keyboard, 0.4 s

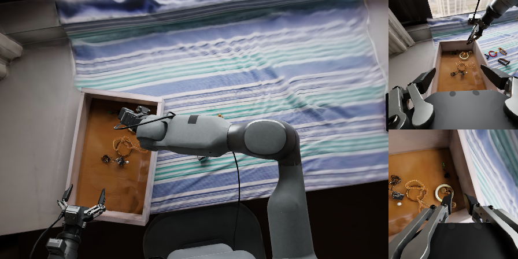R -220 1204 161, -29 90 32, 40 -19 90, 31. L -351 1084 -94, 11 59 80, 99 -1 -13, 100. Camera 1328, 0 100 8, 100 0 0

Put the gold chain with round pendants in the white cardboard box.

R> d35 r64 s39 k1 z30
